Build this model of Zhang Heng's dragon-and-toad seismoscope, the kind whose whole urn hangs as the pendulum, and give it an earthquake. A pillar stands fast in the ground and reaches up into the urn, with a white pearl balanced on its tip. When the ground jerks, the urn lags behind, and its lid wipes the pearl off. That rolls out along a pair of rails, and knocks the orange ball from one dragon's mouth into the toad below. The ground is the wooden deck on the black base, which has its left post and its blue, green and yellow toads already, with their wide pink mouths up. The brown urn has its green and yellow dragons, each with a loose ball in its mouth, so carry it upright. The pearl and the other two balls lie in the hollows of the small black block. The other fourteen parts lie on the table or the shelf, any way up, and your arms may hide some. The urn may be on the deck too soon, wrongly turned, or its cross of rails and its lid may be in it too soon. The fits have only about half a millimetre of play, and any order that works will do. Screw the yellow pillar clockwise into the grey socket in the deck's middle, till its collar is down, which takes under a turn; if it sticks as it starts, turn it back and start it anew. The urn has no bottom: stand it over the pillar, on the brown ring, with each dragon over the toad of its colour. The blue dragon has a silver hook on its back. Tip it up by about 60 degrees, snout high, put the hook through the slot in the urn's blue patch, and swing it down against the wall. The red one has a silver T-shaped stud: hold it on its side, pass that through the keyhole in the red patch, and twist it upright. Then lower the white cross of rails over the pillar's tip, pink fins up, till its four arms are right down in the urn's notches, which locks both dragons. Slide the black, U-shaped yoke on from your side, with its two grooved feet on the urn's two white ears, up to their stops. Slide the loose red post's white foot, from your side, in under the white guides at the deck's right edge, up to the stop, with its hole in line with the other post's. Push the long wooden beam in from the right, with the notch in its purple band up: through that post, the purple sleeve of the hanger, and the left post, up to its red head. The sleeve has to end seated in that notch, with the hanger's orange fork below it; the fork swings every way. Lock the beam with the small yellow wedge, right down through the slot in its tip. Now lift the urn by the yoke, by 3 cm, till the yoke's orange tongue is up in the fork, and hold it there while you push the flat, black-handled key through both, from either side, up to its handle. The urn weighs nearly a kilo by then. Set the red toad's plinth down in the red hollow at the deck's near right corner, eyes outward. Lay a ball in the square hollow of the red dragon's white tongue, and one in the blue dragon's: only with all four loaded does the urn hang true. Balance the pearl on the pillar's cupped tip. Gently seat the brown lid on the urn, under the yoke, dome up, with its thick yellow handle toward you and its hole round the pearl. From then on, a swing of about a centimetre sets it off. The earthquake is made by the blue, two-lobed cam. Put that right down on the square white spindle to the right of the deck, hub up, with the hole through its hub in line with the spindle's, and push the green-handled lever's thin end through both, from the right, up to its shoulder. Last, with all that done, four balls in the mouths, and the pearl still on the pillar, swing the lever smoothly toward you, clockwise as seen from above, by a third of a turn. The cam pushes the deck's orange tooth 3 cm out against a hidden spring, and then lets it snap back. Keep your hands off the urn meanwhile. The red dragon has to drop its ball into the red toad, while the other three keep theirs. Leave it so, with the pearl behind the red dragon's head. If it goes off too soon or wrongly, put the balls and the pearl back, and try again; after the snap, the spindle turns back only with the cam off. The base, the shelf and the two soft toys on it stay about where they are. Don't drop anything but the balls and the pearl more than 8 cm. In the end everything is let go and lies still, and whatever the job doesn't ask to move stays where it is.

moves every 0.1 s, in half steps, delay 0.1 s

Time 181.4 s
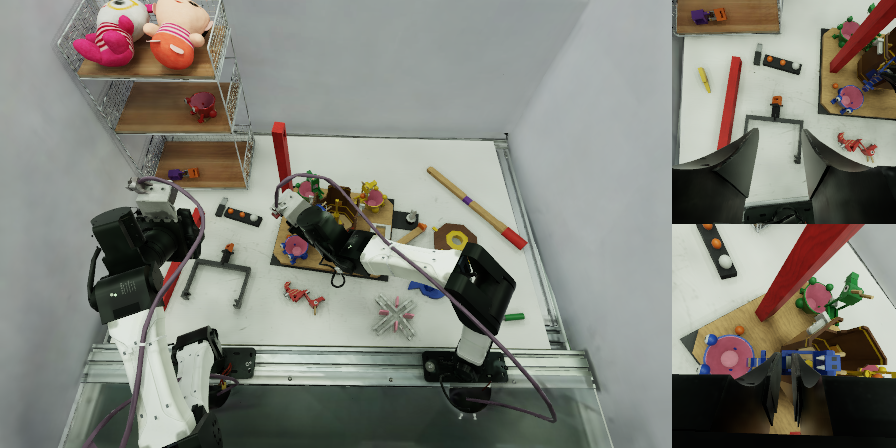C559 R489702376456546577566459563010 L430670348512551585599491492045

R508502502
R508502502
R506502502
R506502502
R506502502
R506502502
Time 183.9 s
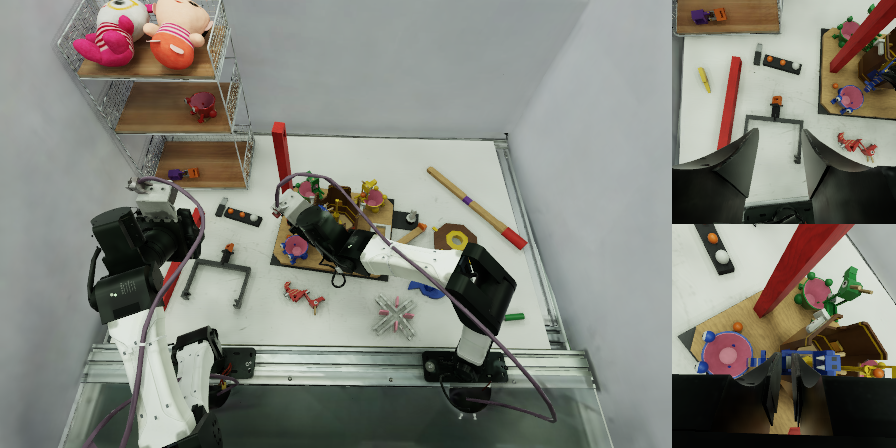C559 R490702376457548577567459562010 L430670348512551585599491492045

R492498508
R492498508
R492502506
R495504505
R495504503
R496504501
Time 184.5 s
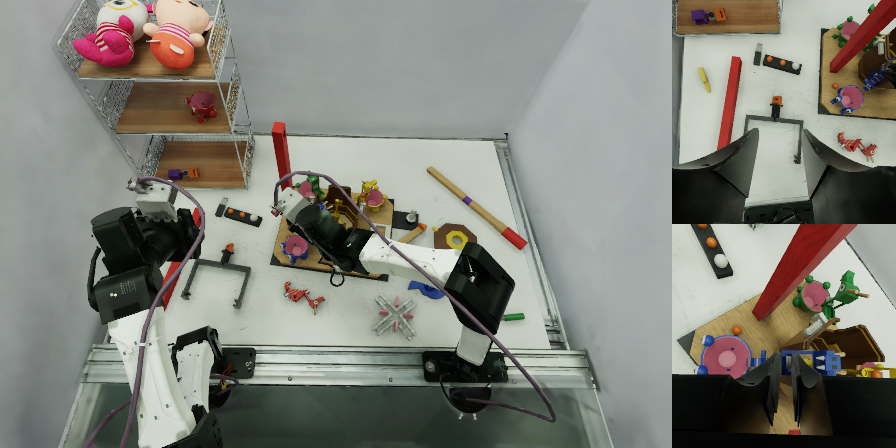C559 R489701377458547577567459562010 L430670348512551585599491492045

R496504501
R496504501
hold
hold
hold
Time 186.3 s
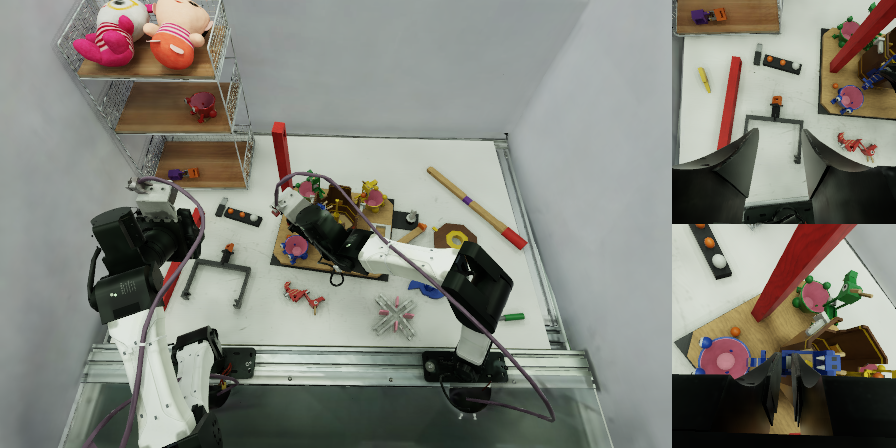C559 R489703377458546578567459561010 L430670348512551585599491492045

R510496494
R510492494
R510492494
R510494494
R507494496
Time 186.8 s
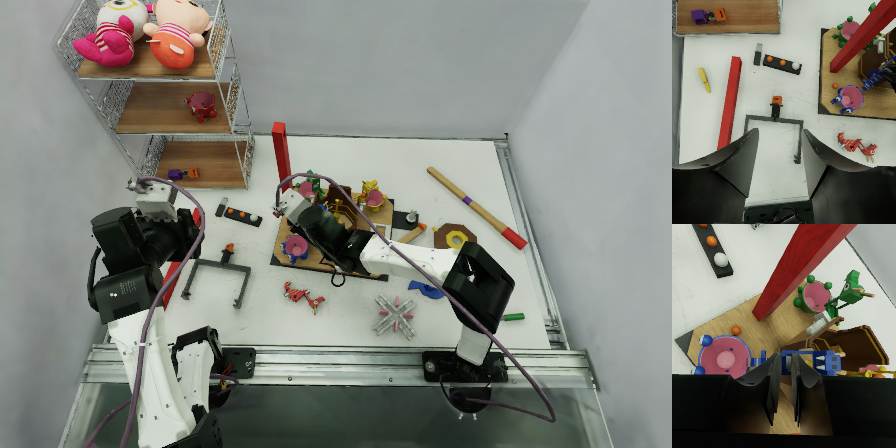C559 R490703377456546577566459562010 L430670348512551585599491492045

R505496497
R500500494
R500500494
R500502494
R500500494
R499500496
R499502496
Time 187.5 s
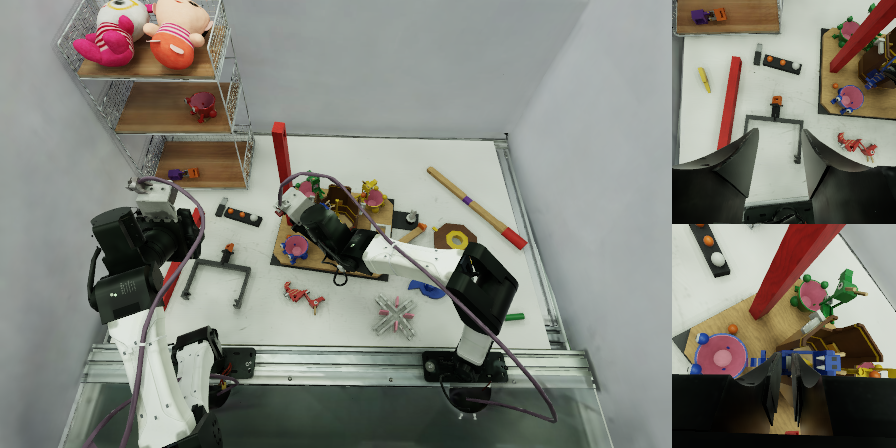C559 R491702377457546577567459562010 L430670348512551585599491492045

R497502497
R497502497
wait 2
R500502500500502500491
R502502501500504500491
R502502501498508499491
R502502501498510499491
R502500501498514499491
R498498501500514500491
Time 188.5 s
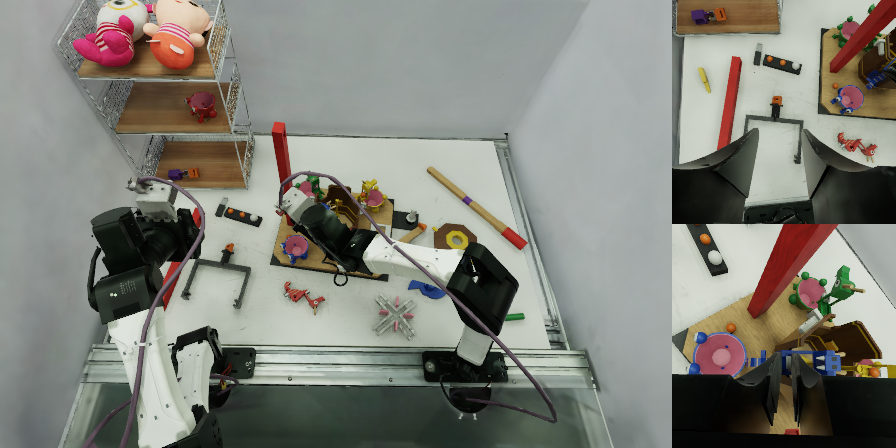C559 R492702377459547578568459560010 L430670348512551585599491492045

R493498502502514499491
R491498504503514497491
R490500506505512495491
R487500509506512493491
R485500508507510496491
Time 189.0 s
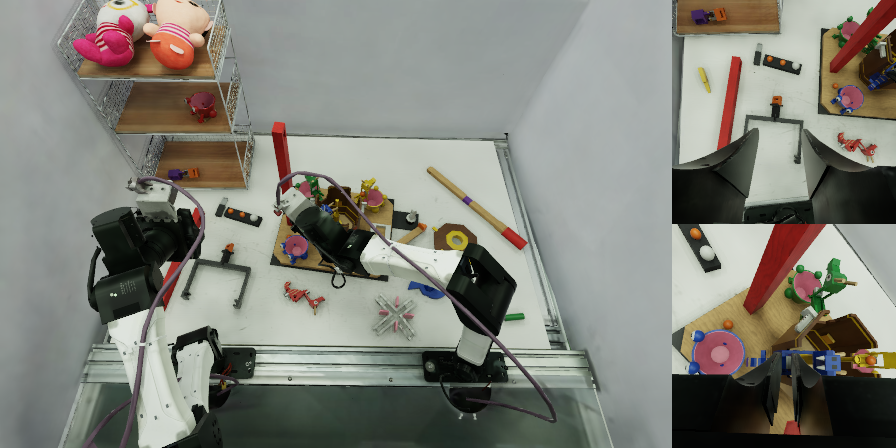C559 R492702376465548581570457557010 L430670348512551585599491492045

R485500510507508498491
R487500511506506500491
R487498511504504501491
R487498511504504501491
R487498511504504501491
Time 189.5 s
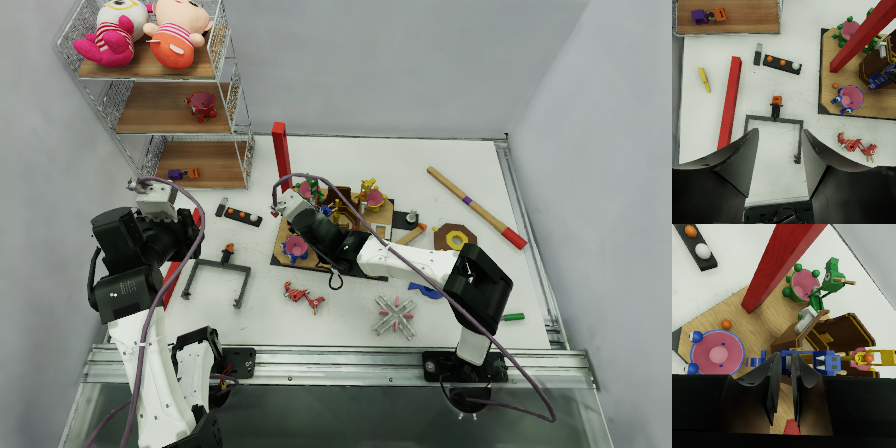C559 R492702376467547582570455555010 L430670348512551585599491492045

R487500509504504501491
R490498507
R493498504
R495498503
R495498503
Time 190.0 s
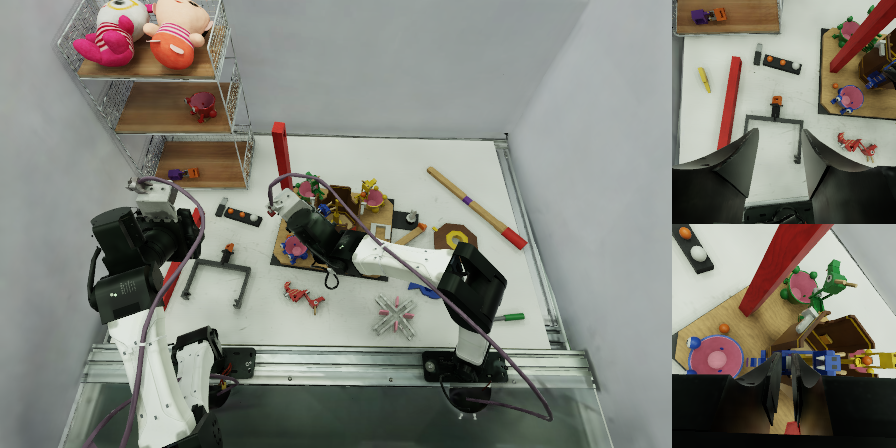C559 R491702377469547583571453553010 L430670348512551585599491492045

R496498501
R496498501
R496498501
R496498501
hold
hold
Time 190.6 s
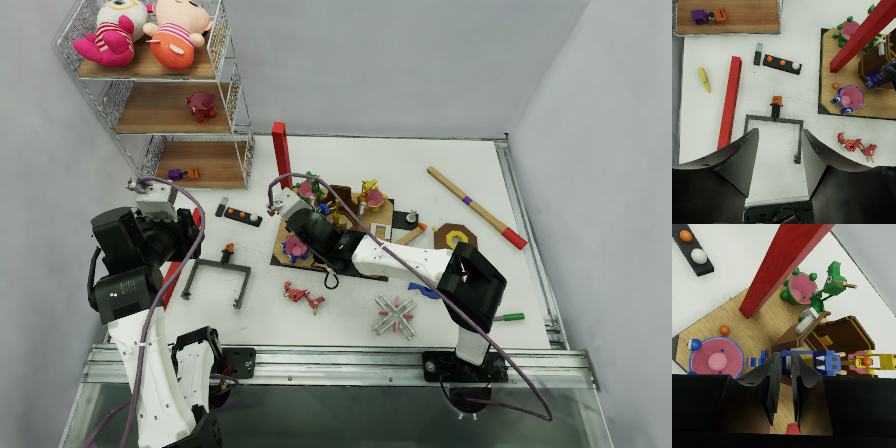C559 R491702377469546583571453553010 L430670348512551585599491492045

hold
R498498499502500501491
hold
R498498499505500495491
R499500498509498490491
R497502495513498483491
R498504491517498478491
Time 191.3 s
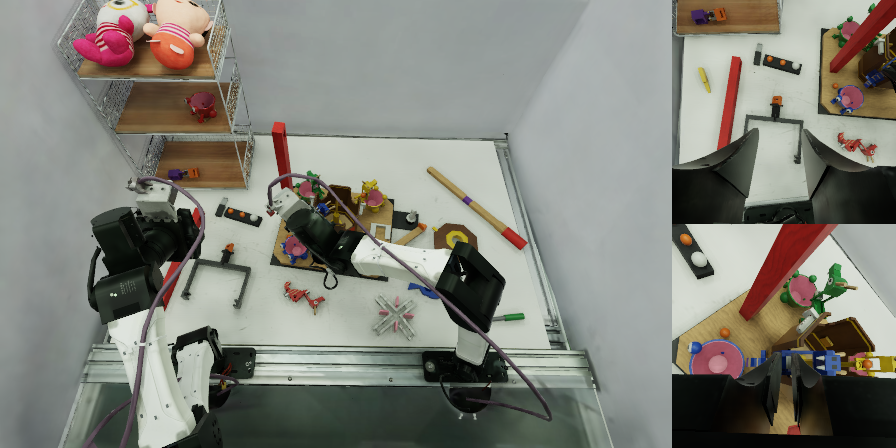C559 R490702378469544584571452552010 L430670348512551585599491492045

R498504491517498476491
R499506489515498477491
R501504490511498482491
R502506492508498486491
R502504492505498489491
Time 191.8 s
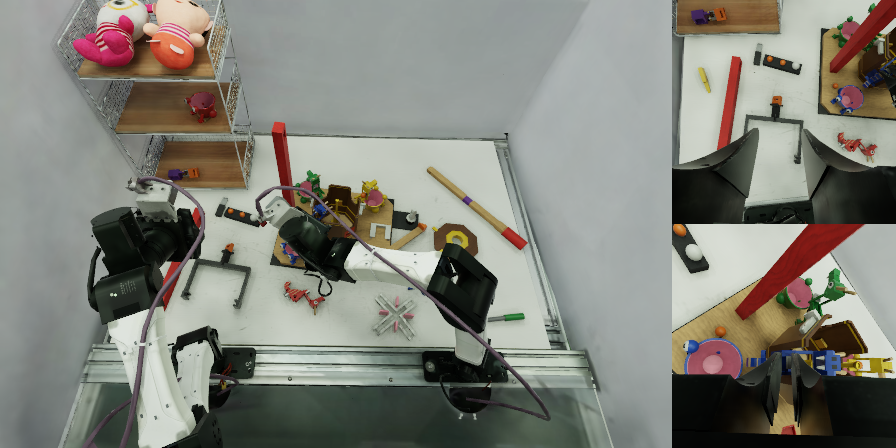C559 R489703377472541587566442548010 L430670348512551585599491492045

R504504493505498491491
R504504493505498491491
R504502493504498493491
R504504493502498492491
R506504493502498492491
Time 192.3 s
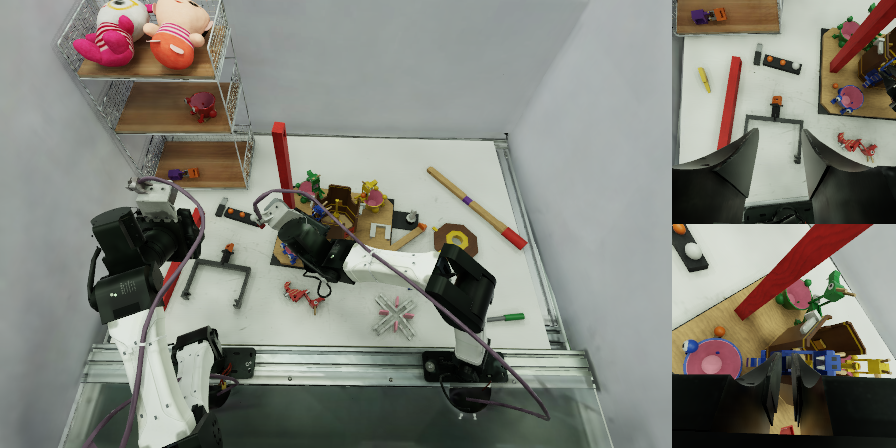C559 R489703377472540587564440548010 L430670348512551585599491492045

R505502495
R505502495
R505502497
R507502498
R504502499
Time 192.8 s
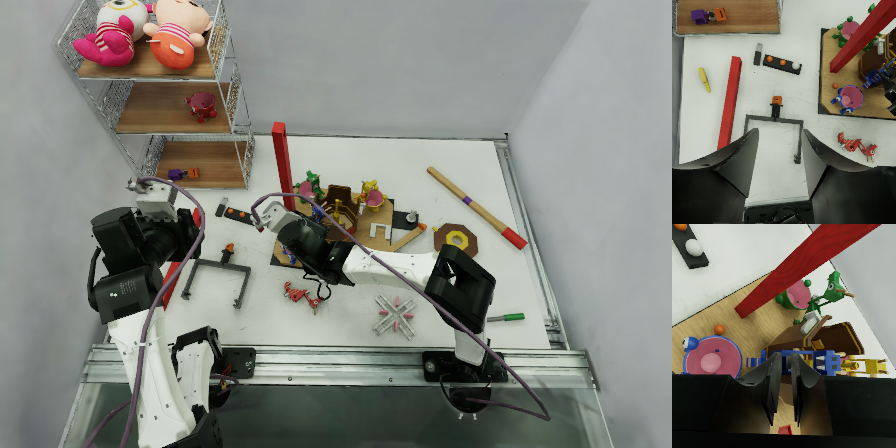C559 R489703376472540588563438548010 L430670348512551585599491492045

R506502500
R506502500
R504502499
R504502499
R504502499
R504502499
R504500499
R504500499
R506500500501502496491
R504500499504504493491
R502502499507504490491
R500502500511504484491
R495504503514506481491
R490506506518506480491
R486506506518506480491
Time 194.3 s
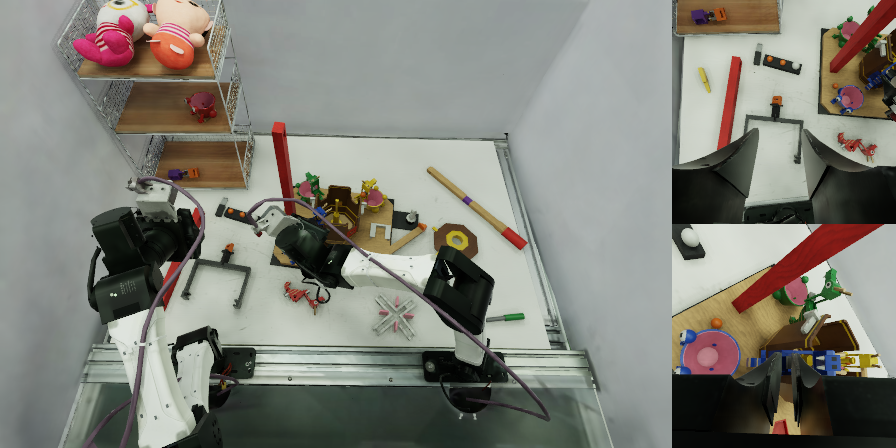C559 R489704374476539589557431545010 L430670348512551585599491492045

R485502510520506481491
R483502510520506481491
R483502510522504481491
R485502510521504483491
R485502508518504486491
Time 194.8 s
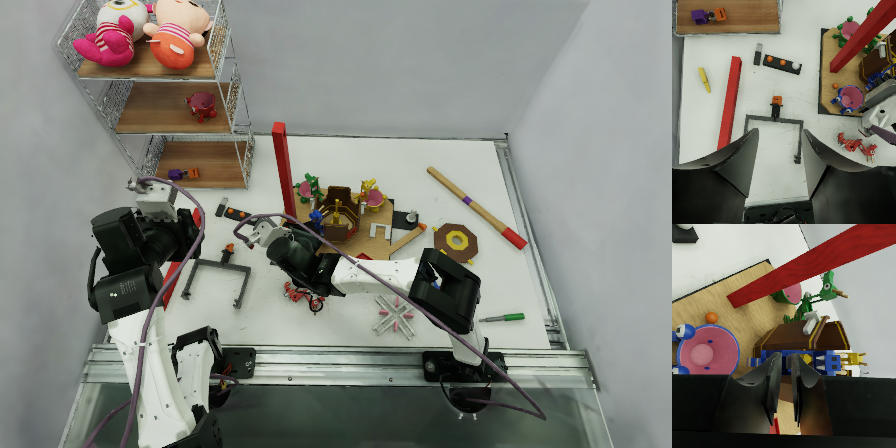C559 R488705373482533593547420538010 L430670348512551585599491492045

R485502508515504490491
R487502509512504493491
R487502509511502497491
R489500511508502500491
R489500511508502502491
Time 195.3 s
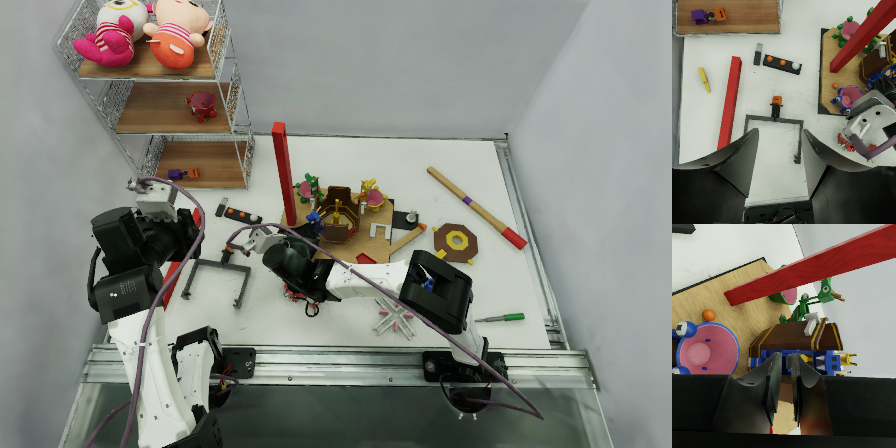C559 R487706373484530594541415534010 L430670348512551585599491492045

R489500509505502504491
R491500510505504504491
R492498508505504504491
R492498508
R490496506
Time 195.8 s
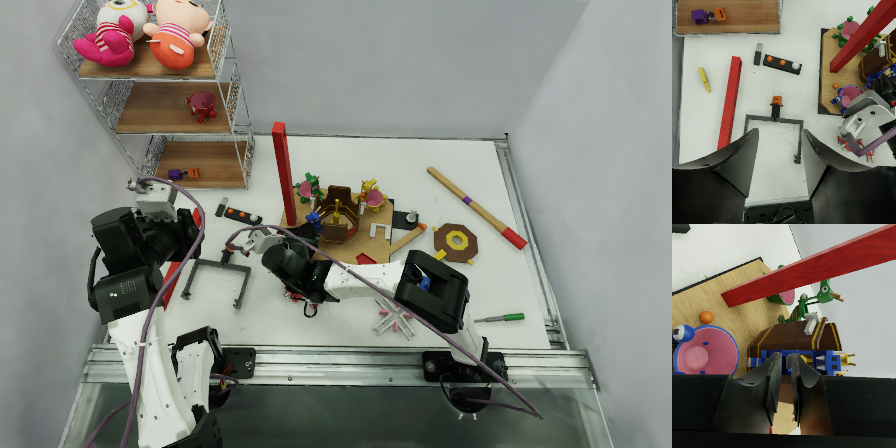C559 R487707374486527595541414531010 L430670348512551585599491492045

R491496502
R493496502
R494496500
R496496501
R496498499
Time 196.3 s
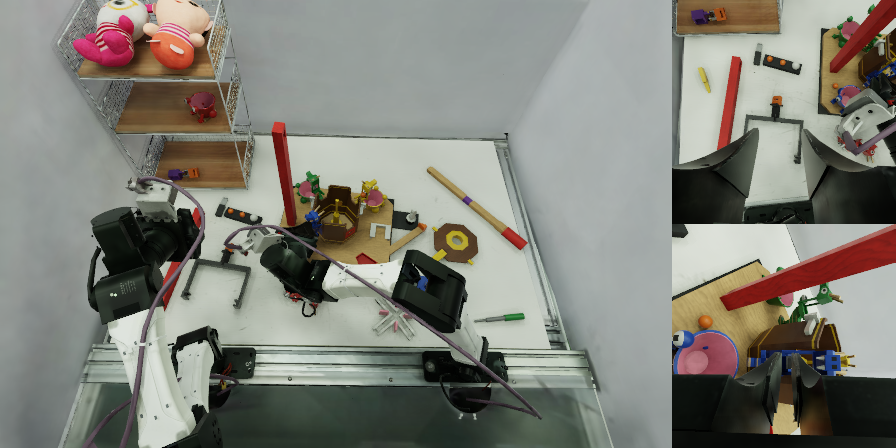C559 R486706374486527595542414530010 L430670348512551585599491492045

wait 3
R498498499
R498498499502498499491
R496498499505498495491
R496498499508498492491
R499504498510498486491
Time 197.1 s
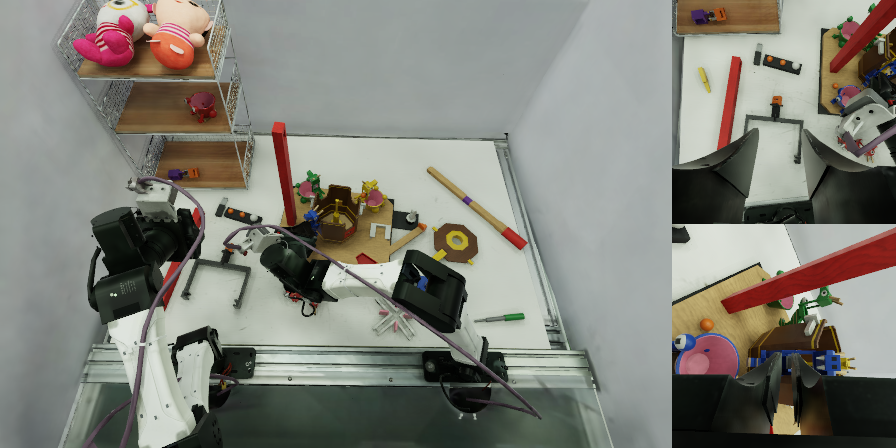C559 R485706375485526595542414530010 L430670348512551585599491492045

R500510494514500481491
R501512490517500478491
R504514487518502474491
R506516485518502472491
R508514486520504472491
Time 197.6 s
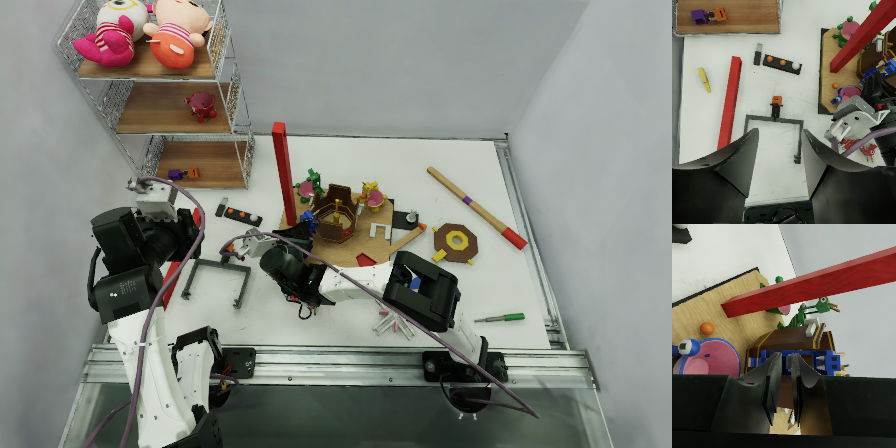C559 R483707375485520597534409524010 L430670348512551585599491492045

R508514488520504472491
R510514488518504472491
R510516488516504473491
R511516489513504477491
R511516489510504480491
